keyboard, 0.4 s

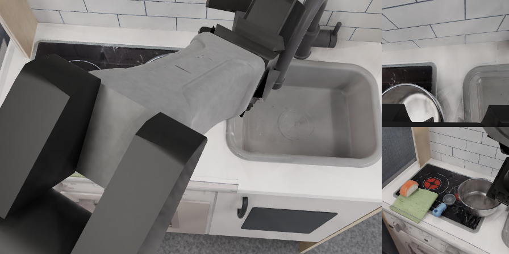R 32 576 306, -11 82 56, 98 19 -8, 37. Camera 675, 0 91 40, 100 0 0

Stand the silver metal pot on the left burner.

> w1 x37
